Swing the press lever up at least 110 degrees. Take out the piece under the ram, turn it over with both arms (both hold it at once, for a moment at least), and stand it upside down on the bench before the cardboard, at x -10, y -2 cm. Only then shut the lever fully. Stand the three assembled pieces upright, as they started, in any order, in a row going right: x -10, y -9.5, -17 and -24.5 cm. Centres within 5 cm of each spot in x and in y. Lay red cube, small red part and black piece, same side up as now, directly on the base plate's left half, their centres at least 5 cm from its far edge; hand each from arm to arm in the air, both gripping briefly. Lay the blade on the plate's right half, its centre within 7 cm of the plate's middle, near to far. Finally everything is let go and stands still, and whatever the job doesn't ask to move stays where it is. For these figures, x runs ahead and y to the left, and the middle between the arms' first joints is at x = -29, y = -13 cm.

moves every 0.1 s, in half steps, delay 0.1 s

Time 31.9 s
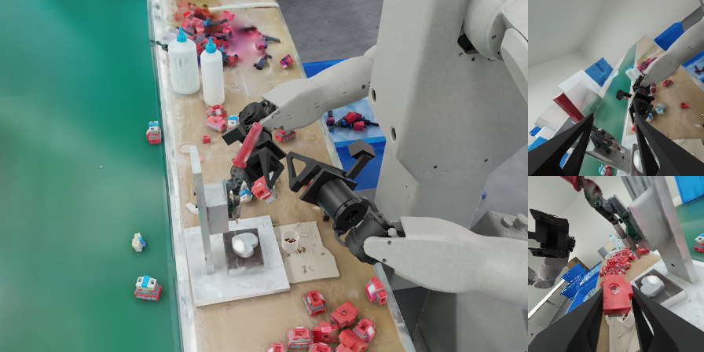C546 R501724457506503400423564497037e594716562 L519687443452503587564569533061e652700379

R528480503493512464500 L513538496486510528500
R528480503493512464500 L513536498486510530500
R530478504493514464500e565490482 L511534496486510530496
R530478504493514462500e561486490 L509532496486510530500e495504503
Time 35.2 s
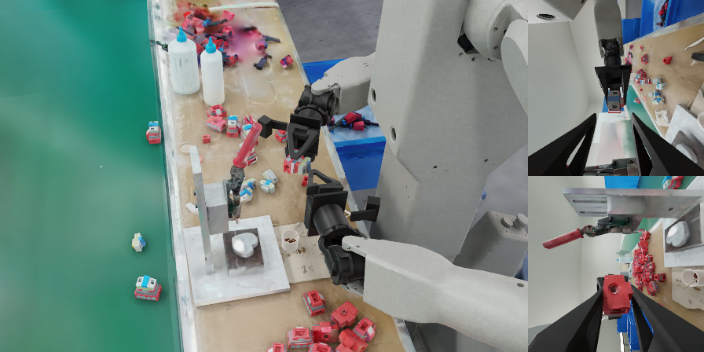C546 R516711463473500404500600500037e624704571 L526709451475508597496599491052e632684347

L491498537e470510498
L488494530e463502489
L489496516
L484494509
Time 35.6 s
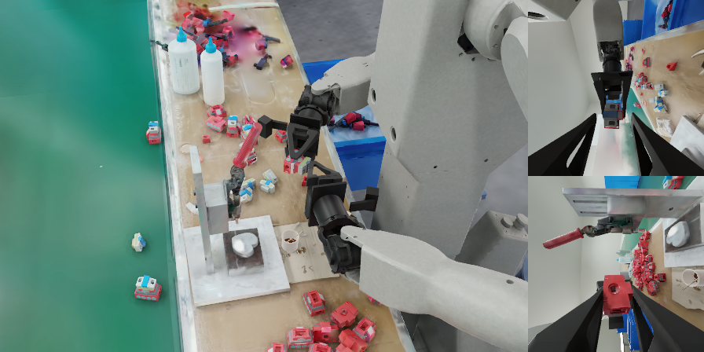C546 R516711463473500404500600500037e624704571 L525710458476507597497600492052e629686347

L494498509
L496498511e478496490
L497500514e474494487
L494498511
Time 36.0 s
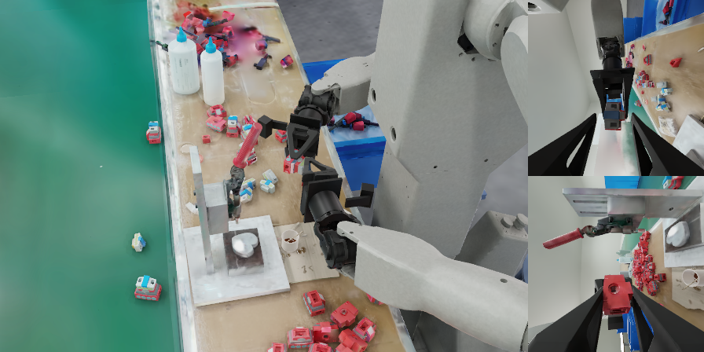C546 R516711463473500404500600500037e624704571 L524710461475507597497600492052e626687347

L488496508
L495498507500502500494
L497498504500502500494e490500498
L498498502500500500489
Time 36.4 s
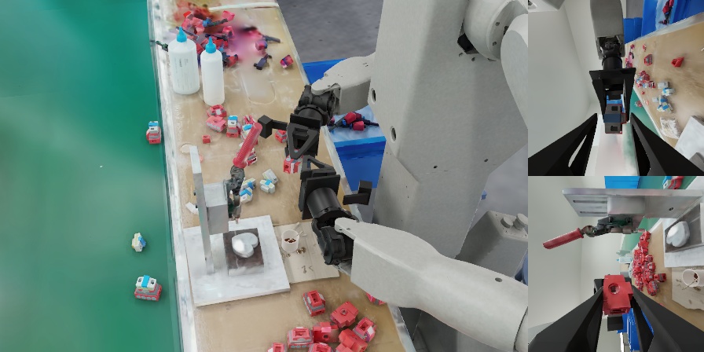C546 R516711463473500404500600500037e624704571 L523709462476507597496600491047e624687347

L498500500500500500489
L498500498500500500489
L498500498500500500489
L498502498500500500489
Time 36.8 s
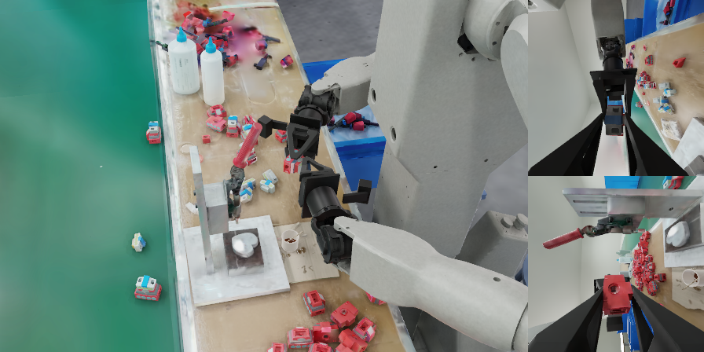C546 R516711463473500404500600500037e624704571 L523709462476507597496600492029e623687347

L500502500500500500489
L500500500500500500489
L500500500500500500494
L500500500500500500494
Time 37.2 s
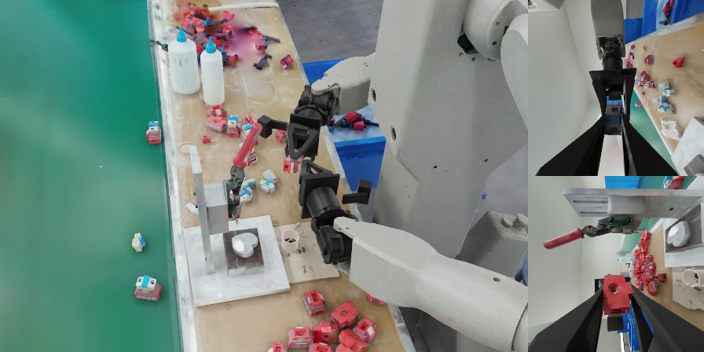C546 R516710463473500404500600500037e624704571 L523709462476507597496600491022e623687347

L500500500500500500494
L500500500500500500505
hold
hold
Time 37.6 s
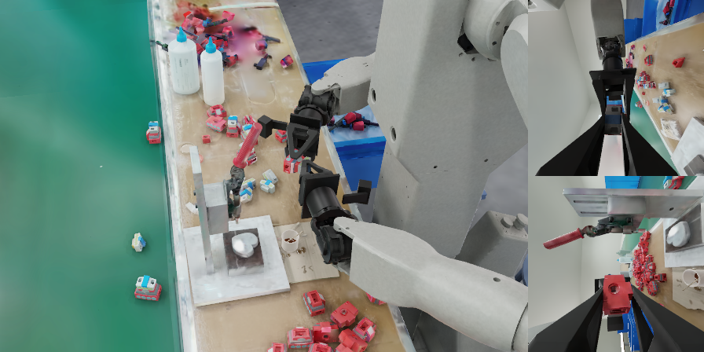C546 R516710463473500404500600500037e624704571 L523709462476507597496600491022e623687347

R500500500500500500519
R500500500500500500519
R500500500500500500513
hold
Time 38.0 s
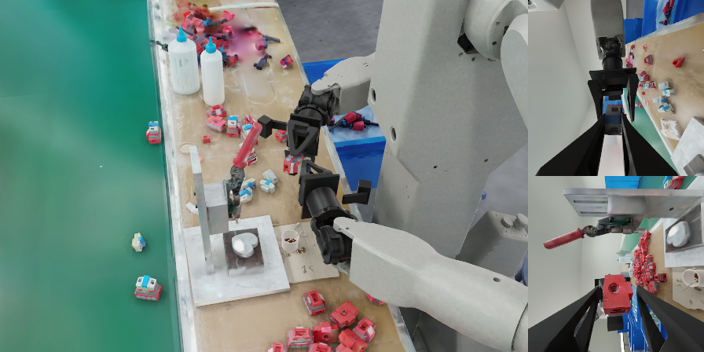C546 R516710463473500404500600500054e624704571 L523709462476507597496600491022e623687347

hold
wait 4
R506500522
R514500545
R514508566507496503500e482450602 L505506495500496492500
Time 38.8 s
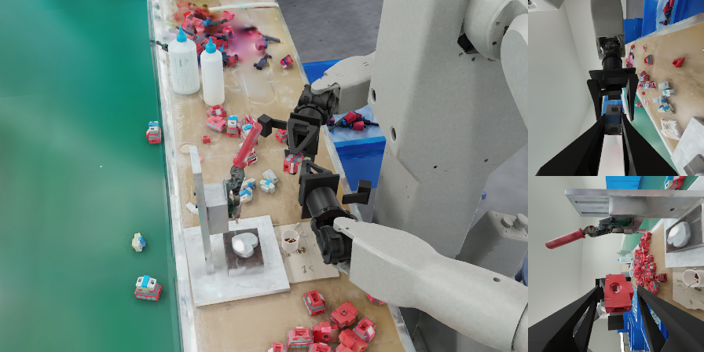C546 R516710465473499404499600499055e624703573 L523709462476507597496600491022e623687346

R514520572517492507500e465438626 L510510492500490482500e509478483
R508518565518492510500e456440620 L512512492500490482500e510476482
R496516564526490515500e444442611 L520514490500490478500
R488522561535488519500e437446602 L521518486500486469500
